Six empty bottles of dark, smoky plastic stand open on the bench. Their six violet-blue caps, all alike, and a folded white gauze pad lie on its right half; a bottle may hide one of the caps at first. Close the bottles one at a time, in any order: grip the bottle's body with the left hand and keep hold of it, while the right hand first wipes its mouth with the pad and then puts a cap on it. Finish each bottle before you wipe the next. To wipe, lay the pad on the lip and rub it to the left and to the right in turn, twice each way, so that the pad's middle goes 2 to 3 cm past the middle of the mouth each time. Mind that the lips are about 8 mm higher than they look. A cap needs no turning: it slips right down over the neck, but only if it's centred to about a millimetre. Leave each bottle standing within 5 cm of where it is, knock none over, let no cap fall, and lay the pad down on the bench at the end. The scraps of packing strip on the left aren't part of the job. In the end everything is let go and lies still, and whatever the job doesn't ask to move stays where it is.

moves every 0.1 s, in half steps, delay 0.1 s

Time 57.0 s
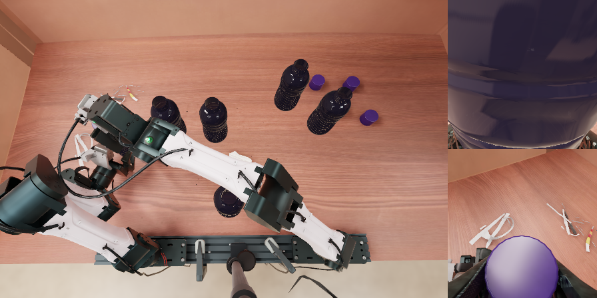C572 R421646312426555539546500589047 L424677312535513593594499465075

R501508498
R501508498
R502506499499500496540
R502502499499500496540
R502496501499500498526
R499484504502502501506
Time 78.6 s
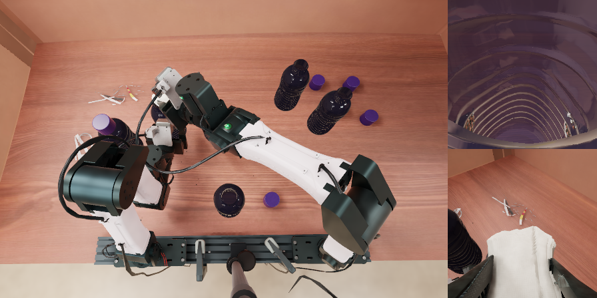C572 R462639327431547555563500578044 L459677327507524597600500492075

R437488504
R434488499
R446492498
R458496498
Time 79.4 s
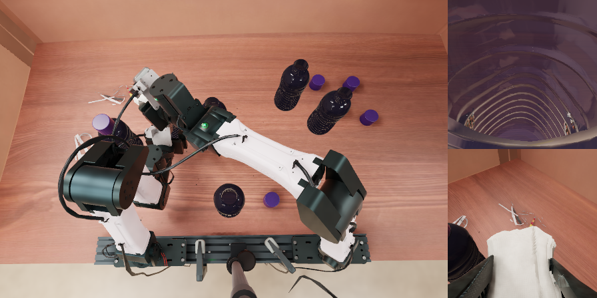C572 R452639327431547555562499578044 L458677327507524597600500493075

R572482506
R577484509
R564486508
R551488507
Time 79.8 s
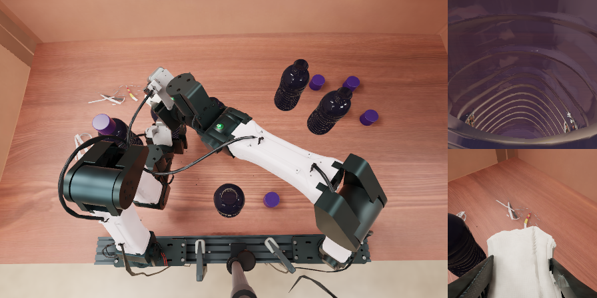C572 R462638327431547556563501578044 L459677328507524597600500492075

R531458506505496503500
R520428507507496504500
R540422487505496503500
R557416473505498503500
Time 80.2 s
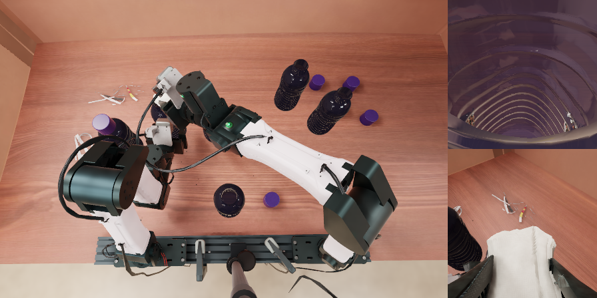C572 R465639326432549554563501578044 L459677328507524597600500492075

R550422477507498504500
R552440470507496504500
R557466465505496503500
R565480448502492501500
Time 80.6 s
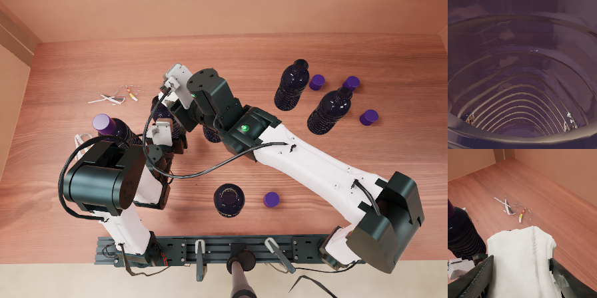C572 R471631322432548555563500578044 L459677328507524597600500492075

R565470440505488505500
R561462432508486506500
R544464453508488506500
R545480457508486506500
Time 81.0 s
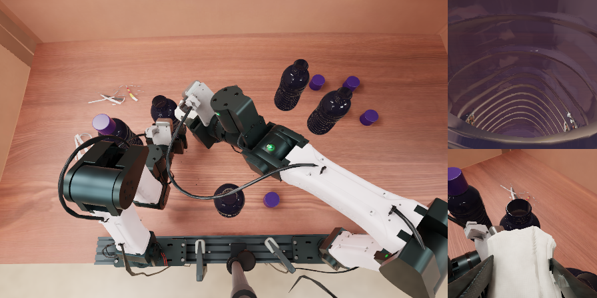C572 R482631310429548552559501580044 L459677328507524597600500492075

R550500454505482505500
R560510445505480503500
R558514454505480505500
R556522463507480504500
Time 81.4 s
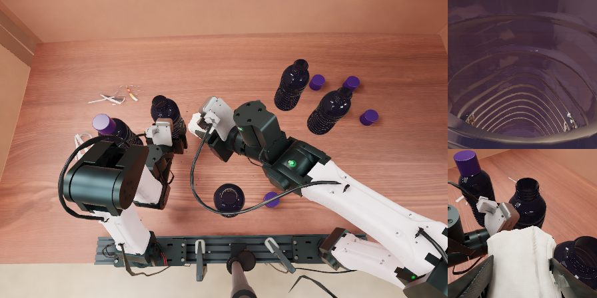C572 R489635304427548548555501584044 L458677328507524597600500492075

R558536468505482503500
R539522475505484503500
R533524483505486503500
R532532489505486505500
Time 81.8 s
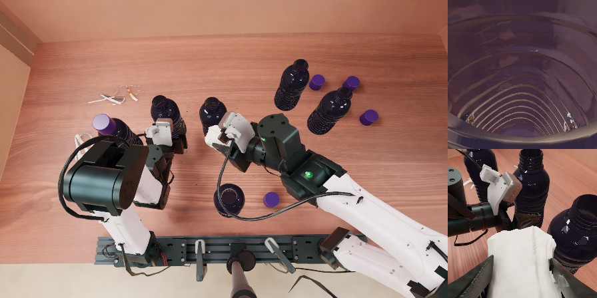C572 R498643300424548543550501587044 L458677328507524597600500492075

R543554489505488503500
R530536488502488501500
R520538491504488501500
R516542500505490503500
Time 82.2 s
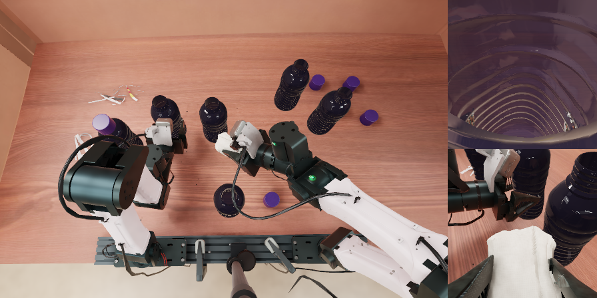C572 R503652299422547542547501588044 L458677328507524597600500492075

R523570500502492499500
R518558497497494497500
R515556496499494498500
R515556500502494501500
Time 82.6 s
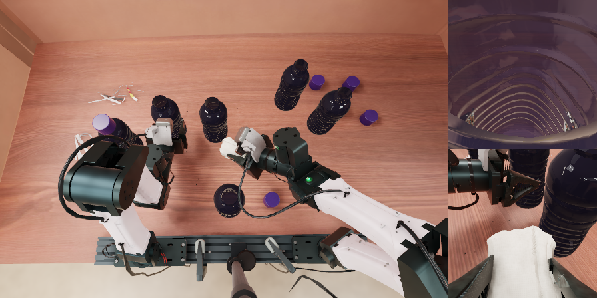C572 R506662299422548541547501588044 L458677328507524597600500492075

R520568499
R521578494495496495500
R520572497
R515554496
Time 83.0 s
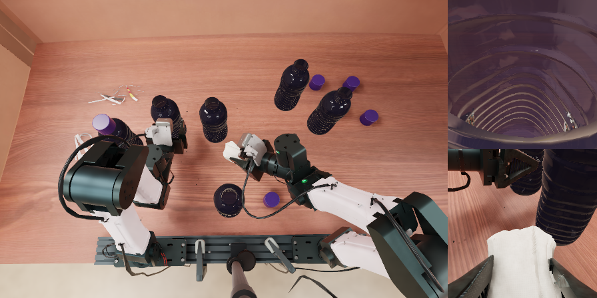C572 R508675300422547541547500588044 L458677328507524597600500492075

R513554495
R508544498
R508548498
R507546496
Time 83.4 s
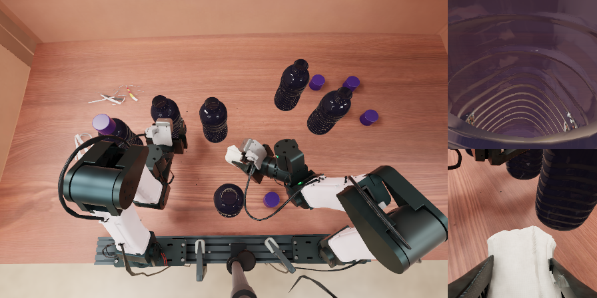C572 R510684299422548541547500588044 L458677328507524597600500492075

R506534498
R504528499
R504520499
R504512499
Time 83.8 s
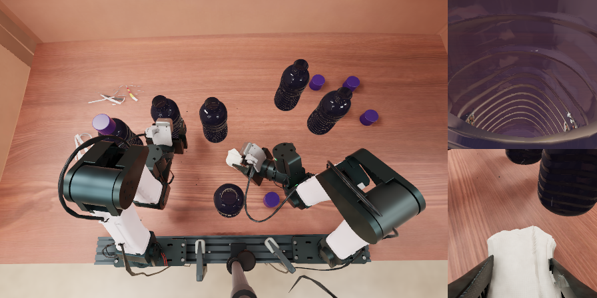C572 R510689299423549540547501589044 L458677328507524597600500492075

R504510499
R502512501
R504516499
R504516499
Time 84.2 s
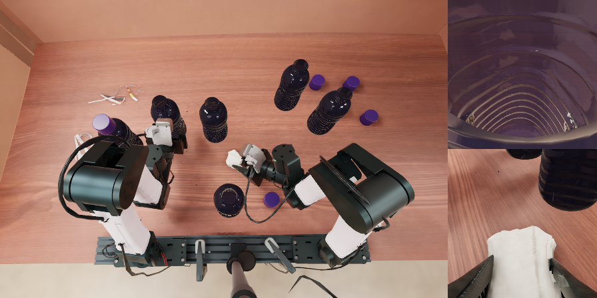C572 R510692299423549540546501589044 L458677328507524597600500492075

R502510501
R502504501
hold
R503496503
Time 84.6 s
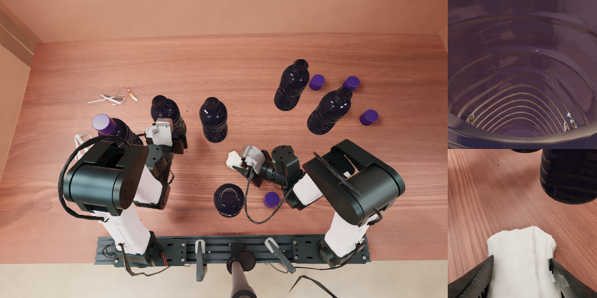C572 R510693299423549540546501589044 L458677328507524597600500492075

R503496503
R502496501
R501498502
hold
hold
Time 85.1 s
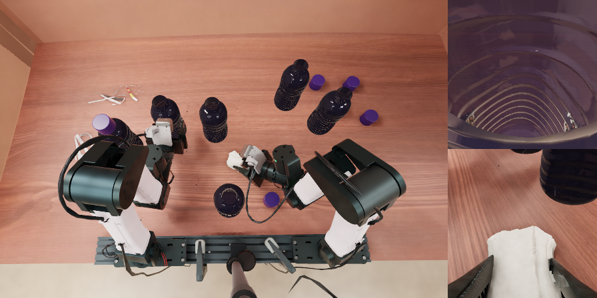C572 R510693299422549539545501589044 L458677328507524597600500492075

hold
hold
R499500502500500500540
R499498502500500500540
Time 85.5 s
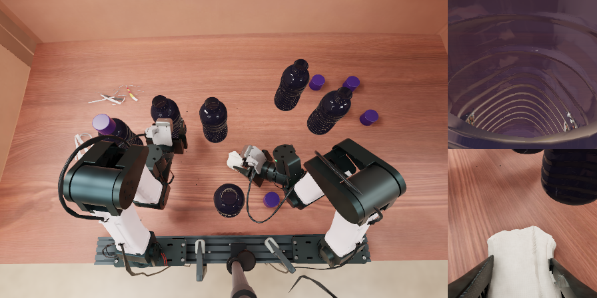C572 R510693299422548539545501589064 L458677328507524597600500492075

R499498502502500499528
R499498504502502499508
R499498504
hold
